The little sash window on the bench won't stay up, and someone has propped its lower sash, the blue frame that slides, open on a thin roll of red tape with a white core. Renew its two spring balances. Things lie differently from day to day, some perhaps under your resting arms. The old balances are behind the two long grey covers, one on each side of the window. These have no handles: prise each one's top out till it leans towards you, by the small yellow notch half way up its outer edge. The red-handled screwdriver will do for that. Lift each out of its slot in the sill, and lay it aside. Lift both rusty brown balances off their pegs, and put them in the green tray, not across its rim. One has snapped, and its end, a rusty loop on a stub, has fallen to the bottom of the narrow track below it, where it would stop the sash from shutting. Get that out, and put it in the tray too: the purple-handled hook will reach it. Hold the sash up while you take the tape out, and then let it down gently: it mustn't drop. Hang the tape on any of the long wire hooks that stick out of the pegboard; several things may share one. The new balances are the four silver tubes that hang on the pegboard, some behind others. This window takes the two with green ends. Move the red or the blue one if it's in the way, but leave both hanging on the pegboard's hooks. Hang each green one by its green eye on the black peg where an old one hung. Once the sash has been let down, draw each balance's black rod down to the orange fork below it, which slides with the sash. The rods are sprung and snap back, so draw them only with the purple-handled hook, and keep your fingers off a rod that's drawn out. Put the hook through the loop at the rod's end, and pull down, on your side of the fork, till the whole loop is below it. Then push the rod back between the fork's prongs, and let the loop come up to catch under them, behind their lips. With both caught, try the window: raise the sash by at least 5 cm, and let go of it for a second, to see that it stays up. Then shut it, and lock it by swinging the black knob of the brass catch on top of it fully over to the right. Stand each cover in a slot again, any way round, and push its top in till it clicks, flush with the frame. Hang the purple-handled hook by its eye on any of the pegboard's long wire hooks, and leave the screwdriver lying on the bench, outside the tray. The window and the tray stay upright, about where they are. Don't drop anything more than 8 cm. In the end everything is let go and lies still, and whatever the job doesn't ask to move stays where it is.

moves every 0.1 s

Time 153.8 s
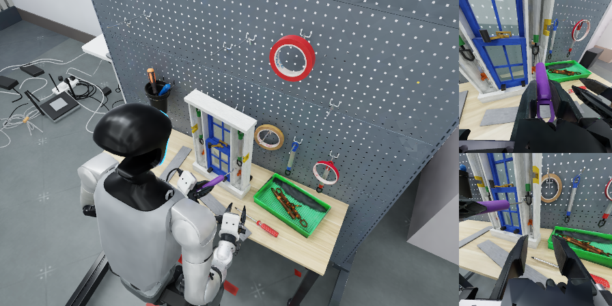C550 R509720381525500597597500475038e484691307 L487710395578522559561496421019e404694368

R502500499 L497498505505498503490
R502500499 L498499503503499501490
L498499503
L498499503
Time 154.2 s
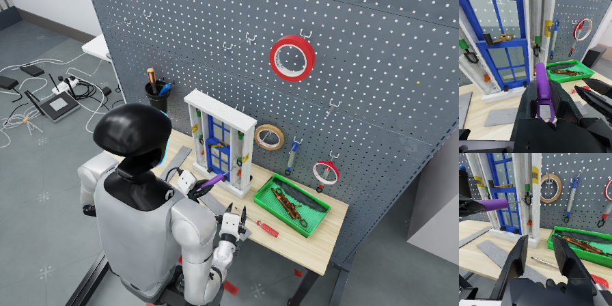C550 R509720381525500597597500475038e484691307 L486710395577522560561499421019e404694368

L498500502
L499501502
L499501502
hold
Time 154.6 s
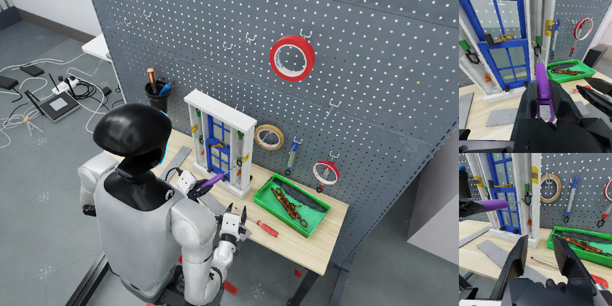C550 R509720381525500597597500475038e484691307 L486710395577521560562500421019e404694369

hold
hold
L505499503500498501490
L511497506500497501490
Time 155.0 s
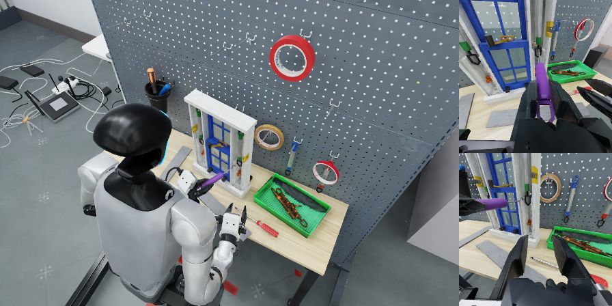C550 R509720381525500597597500475038e484691307 L487709396576520561563500422019e405694369

L514500507500496501490
L512504506499496501490
L510509506499497502490
L508510507
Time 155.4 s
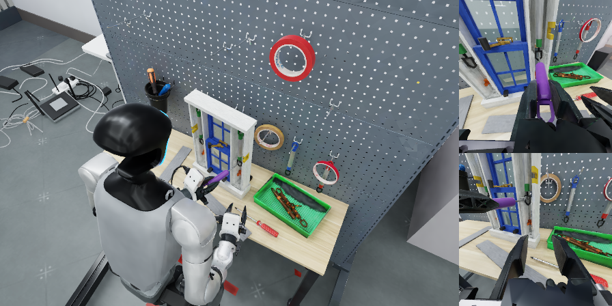C550 R509720381525500597597500475038e484691307 L491710399573521565566501425019e411696369

L505508504
L502504501
L502506499496501501490
L502509499495501502490
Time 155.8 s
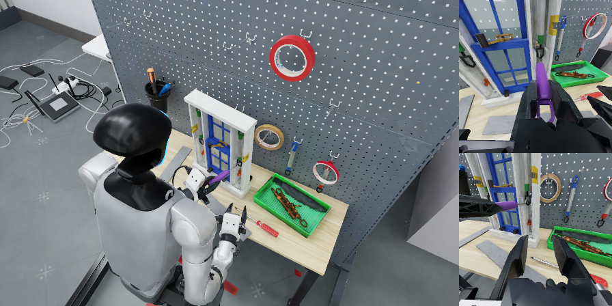C550 R509720381525500597597500475038e484691307 L492711400573521565566503425019e412696369

L500519497492500506490
L497526494491500509490
L498536495491500509490
L498542496491501509490
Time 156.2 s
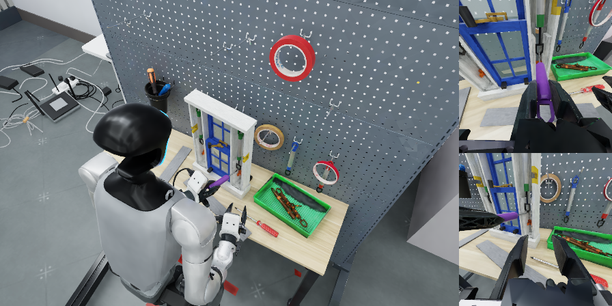C550 R509720381525500597597500475038e484691307 L491719399571532563566502425019e413697369

L499533497493500506490
L499527497495500504490
L500524497497500502490
L500525498
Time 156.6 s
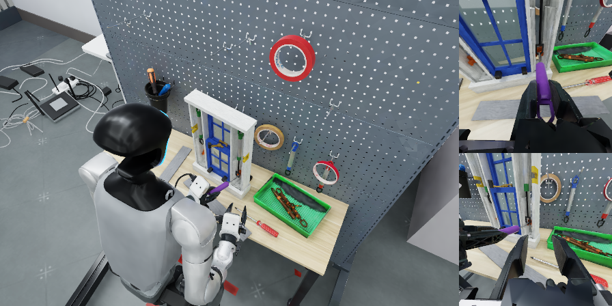C550 R509720381525500597597500475038e484691307 L491728399569536562566501425019e415697368

L500521498
L499518498
L499515498
L500513499
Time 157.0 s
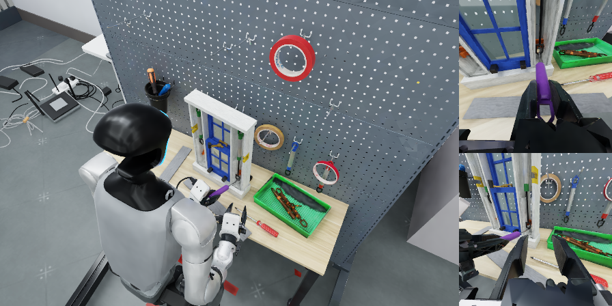C550 R509720381525500597597500475038e484691307 L491732399569537562567500425019e417697367

L500513499
L500513499
L500513499
L500510498
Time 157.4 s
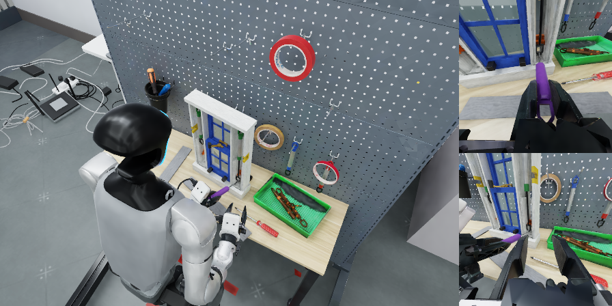C550 R509720381525500597597500475038e484691307 L492735400569536562567500425019e418697367

L499507498
L499505498
L499504498
L499505498
L499504498
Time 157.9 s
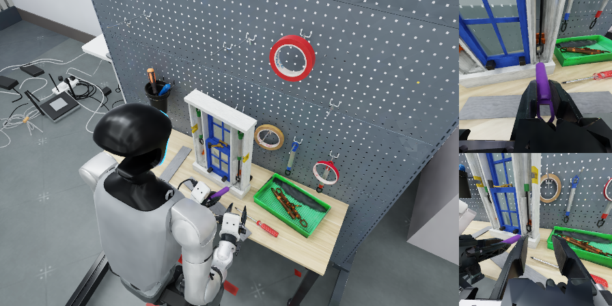C550 R509720381525500597597500475038e484691307 L492736400569537562567500425019e418697367

L499504498
L500503498
L500502498
L500501499
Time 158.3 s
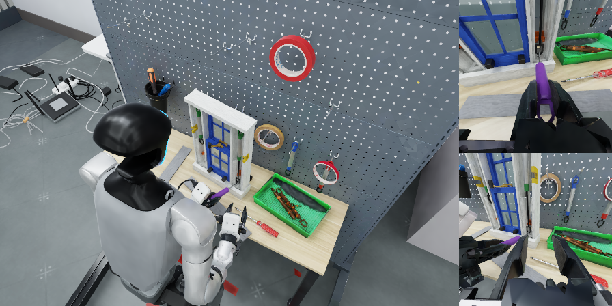C550 R509720381525500597597500475038e484691307 L491736399569538562566501425019e419697367

hold
hold
hold
hold
L503502502
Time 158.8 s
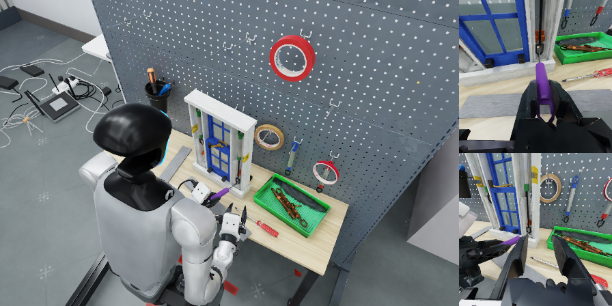C550 R509720381525500597597500475038e484691307 L492737399569538562566501425019e419697367

L505505505499501500490
L508505509
L507503512
L505502509
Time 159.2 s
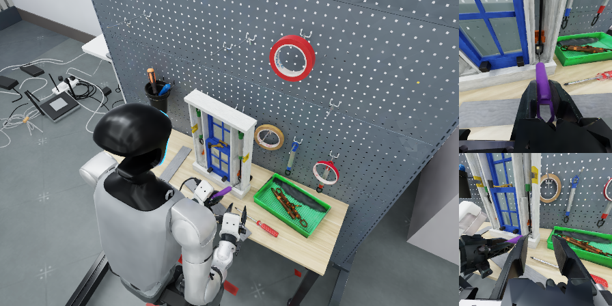C550 R509720381525500597597500475038e484691307 L494737402570538560565501424019e421697369

L502502505
L500501502
L500495502
L500490502
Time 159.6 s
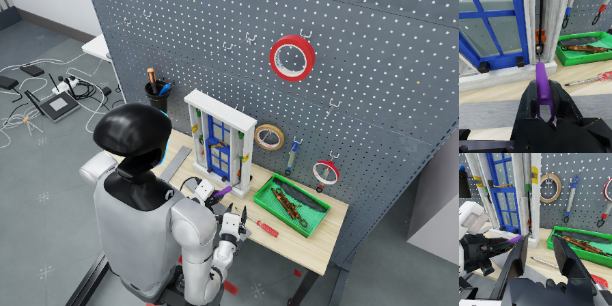C550 R509720381525500597597500475038e484691307 L494737402570539560565501424019e421697369

L500488499
L499488498
L500492498
L500495499
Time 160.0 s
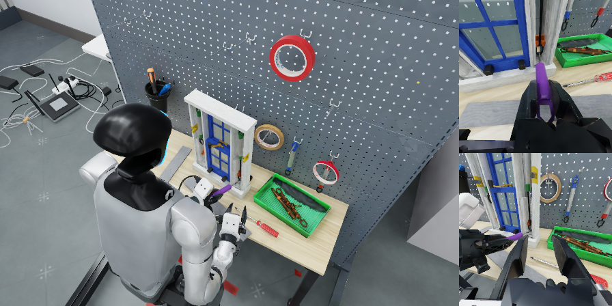C550 R509720381525500597597500475038e484691307 L494735402569540560565501424019e419697369

L502496500
L502497500
L502497500
L502497501
L502497500
L501497501
L501497501
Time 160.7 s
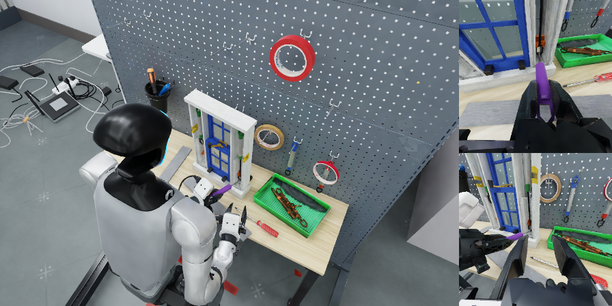C550 R509720381525500597597500475038e484691307 L494734402569539560565501424019e419697369

L501498501
hold
hold
hold
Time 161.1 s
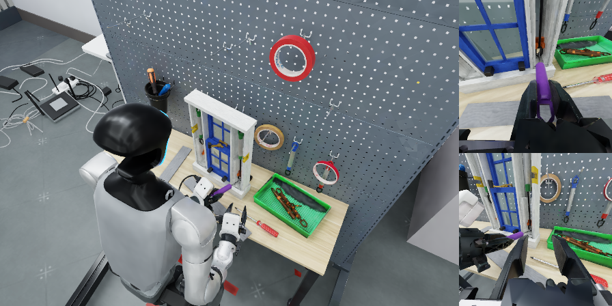C550 R509720381525500597597500475038e484691307 L494734402570539560565500424019e419697369

hold
L499497499501500500490
L497493498
L496492496
L495493495
L492495492
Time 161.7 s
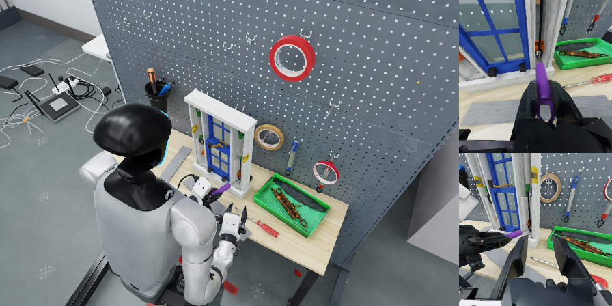C550 R509720381525500597597500475038e484691307 L492732401570538560565500424019e417697369

L489495490
L480493484
L473490480
L477489482
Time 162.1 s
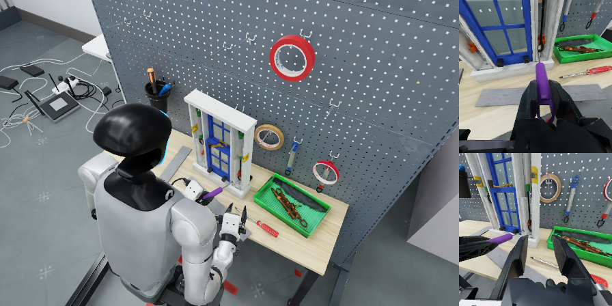C550 R509720381525500597597500475038e484691307 L486731396569540560566500425019e410696367

R489500511500497500500 L479486495501502498490
R478500521500494500500 L476485507501502497490
R469501529500492500500 L470486512
R475501521500494500500 L480489509
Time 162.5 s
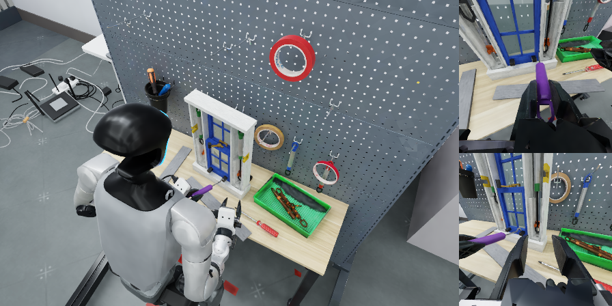C550 R503720387520499598598501480038e483693310 L476726397571538559564501423019e400692368

R473501519500494500500 L482487512501499497490
R468501520500493500500 L478486517502498497490
R462501525500492500500 L472483521503497496490
R470501519500493500500 L481485516502497496490
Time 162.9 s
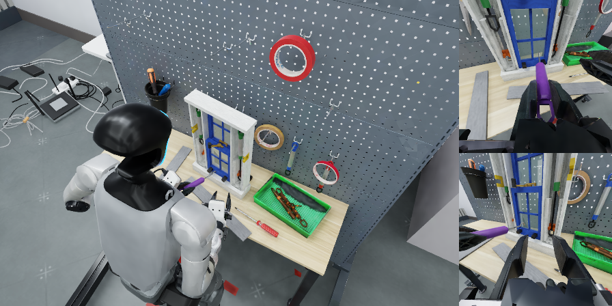C550 R494720393514499599599500486038e481694314 L469722402571534561565500424019e393688369

R469501518499493500500 L481484517503496496490
R465499520499493500500 L478482519504495496490
R462498523500492500500 L475481521504495496490e484486497
R469497518501493499500 L482483517504496497490
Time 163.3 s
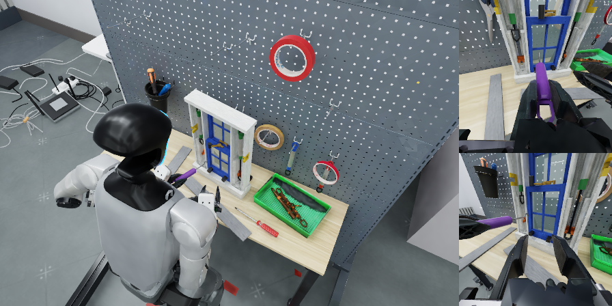C550 R485720400508500600600500492038e479695317 L462717407570529565568500427019e389684369

R481499510500496499500 L486485518504496497490
R489500504 L489487518504497498490
R493498503 L489489517503497498490
R493497503 L490491514502497498490
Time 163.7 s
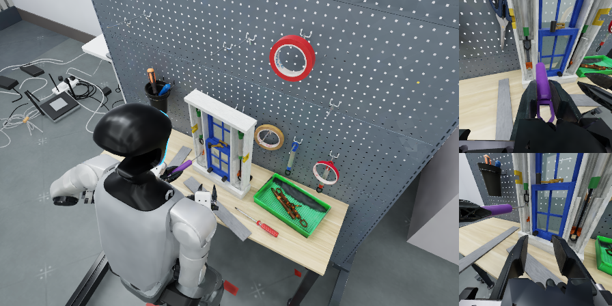C550 R483721401506501600600499494038e478695319 L459713412569525568571500429019e387682370

R494497503 L491493512502497499490
R494497503 L492494511502498499490
R495498502 L492495510
R497498501 L492495509502498500490
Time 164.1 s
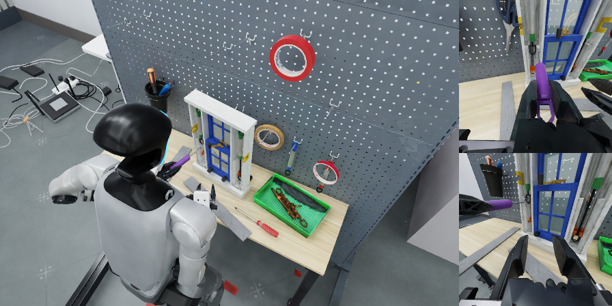C550 R481721401505501600600500495038e478695319 L457711415568522570571500430019e386681371

R498499501 L492496510502497500490
L493496509
L494498507
L495500505
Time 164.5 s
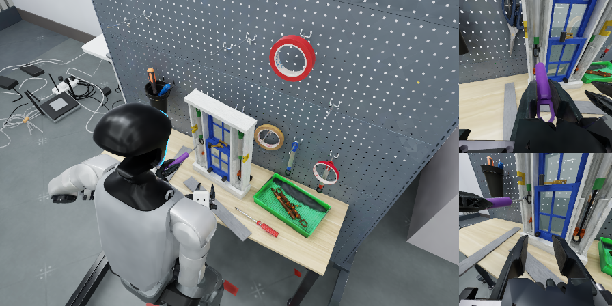C550 R481720401505500600600500495038e478695319 L456710417567521571573500431019e386680371

L495500503
L496500503
L496500503
L497500502
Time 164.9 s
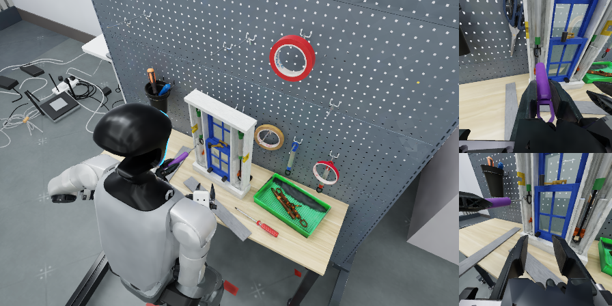C550 R481720401505500600600500495038e478695319 L456709417567521571573500432019e386680371

L498501501
hold
hold
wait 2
L504499505499500501490
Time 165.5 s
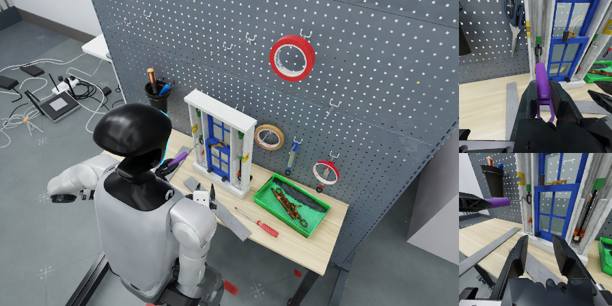C550 R481720401505500600600500495038e478695319 L455710418566521572573501432019e386680371

L508498509
L510499511
L509501510
L508505509
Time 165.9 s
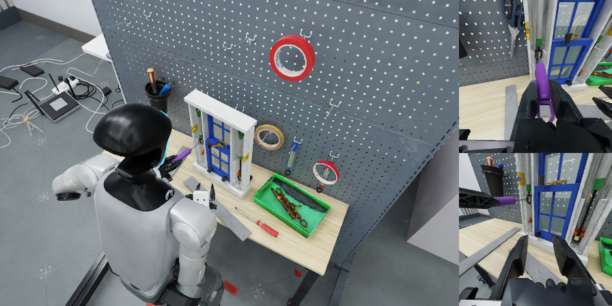C550 R481720401505500600600500495038e478695319 L458709421566521572573501432019e387681374

L507509508
L505507505
L503505501
L501506499497501502490
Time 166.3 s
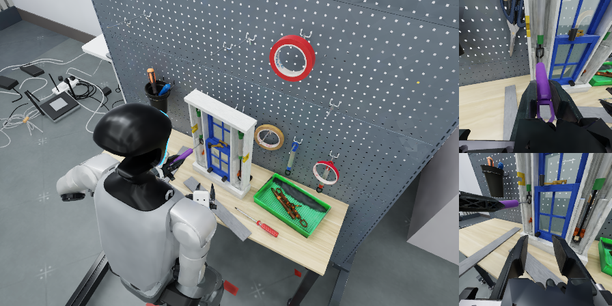C550 R481720401505500600600500495038e478695319 L459711423566522572573501432019e389683375

L502510499496501503490
L500518498493501506490
L498524496491500507490
L497536496490500509490
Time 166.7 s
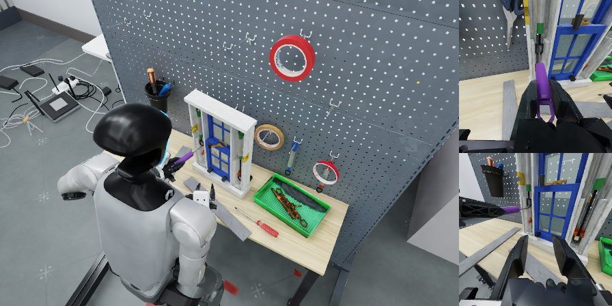C550 R481720401505500600600500495038e478695319 L459716423565530570573500432019e390683375

L498541497491500508490
L499532497494501506490
L498528497496501504490
L499524498498500502490
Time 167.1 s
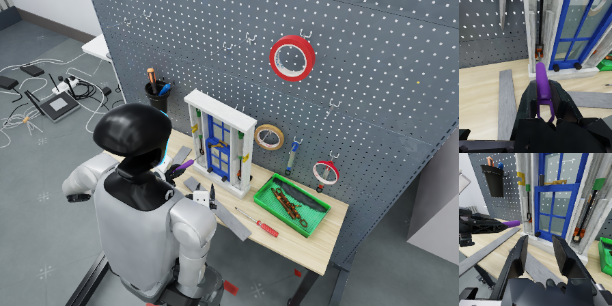C550 R481720401505500600600500495038e478695319 L459726423563537568573499432019e392686375

L500524498
L500521498
L500518498500502503490
L500515498500502503490
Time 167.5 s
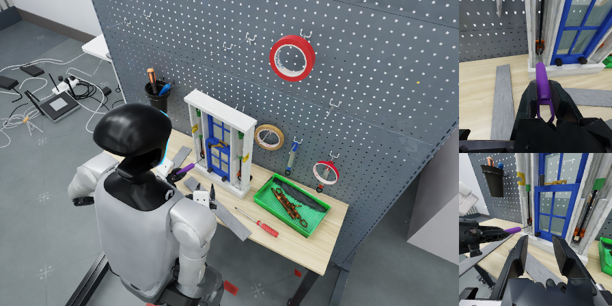C550 R481720401505500600600500495038e478695319 L459732423563537568574499432019e396689374

L500514497
L501513498
L501513498
L501513498
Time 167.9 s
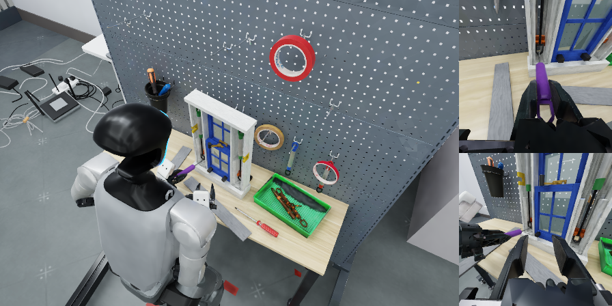C550 R481720401505500600600500495038e478695319 L459734423563537568573499432019e397690374

L500510497
L500507497
L501505497
L501505497
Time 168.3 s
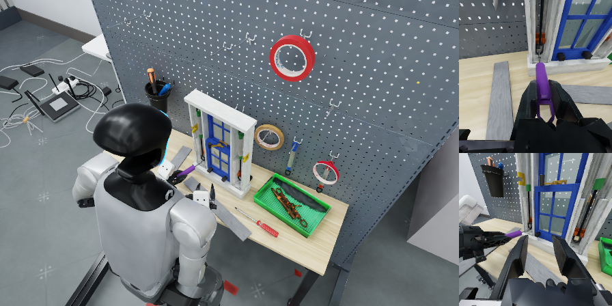C550 R481720401505500600600500495038e478695319 L459736423563538568573499432019e398690374

L501505497
L501504497
L501502498
hold
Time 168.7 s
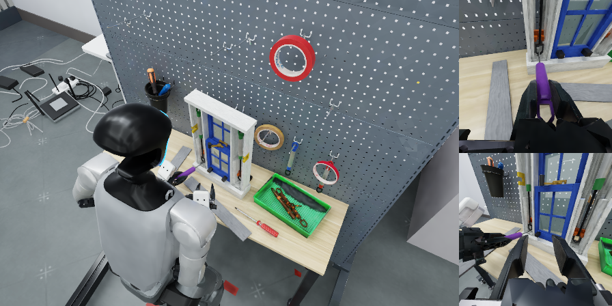C550 R481720401505500600600500495038e478695319 L459736423563539567573500431019e398690374

hold
hold
hold
L502502503
L504503507
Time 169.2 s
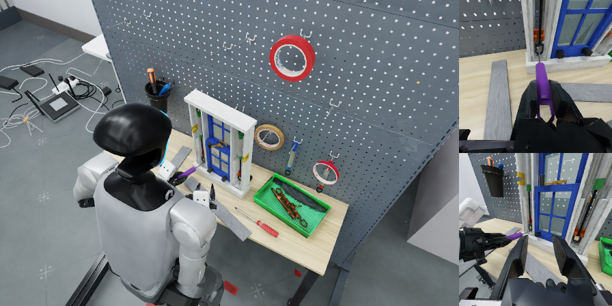C550 R481720401505500600600500495038e478695319 L460737423563539567573500431019e399691374

L506503511
L505503512
L503502509
L502501505
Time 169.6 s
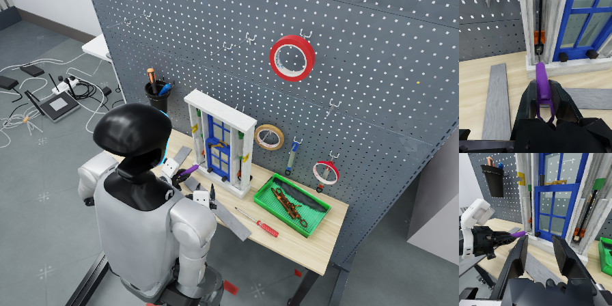C550 R481720401505500600600500495038e478695319 L462737426564539567572502431019e401691376

L500501502
L499496501
L499490502
L499488500
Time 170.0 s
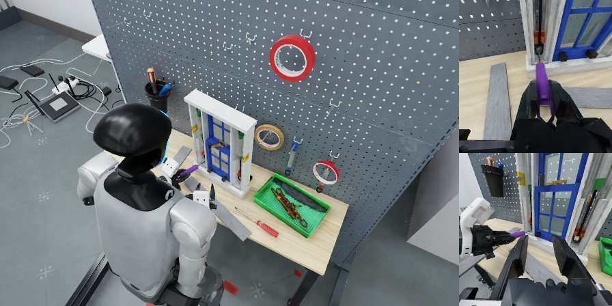C550 R481720401505500600600500495038e478695319 L462736426563540566572502431019e400691376

L498487499
L499491499
L500493501
L500496502
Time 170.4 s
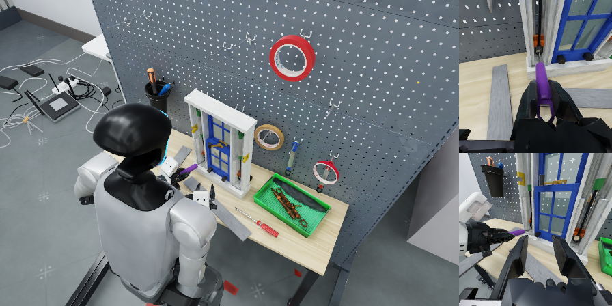C550 R481720401505500600600500495038e478695319 L461735425563540567572502431019e399690376

L500496502
L500497502
L500497502
L499497502
L500497502
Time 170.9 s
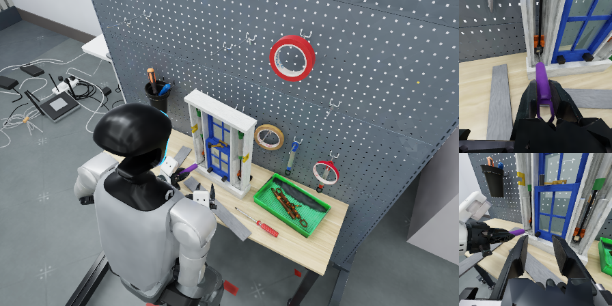C550 R481720401505500600600500495038e478695319 L461734425563540567572501431019e399690376

L500497502
L500498501
hold
hold
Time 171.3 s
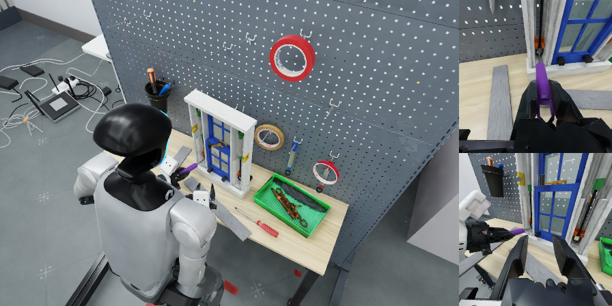C550 R481720401505500600600500495038e478695319 L461734425563539567573500431019e398690376

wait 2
R507501493501502493500 L499496499501499500490
R514503487501505486500 L498493497501499499490
R519505481502506481500 L497492496
R522507479502507480500 L496494495
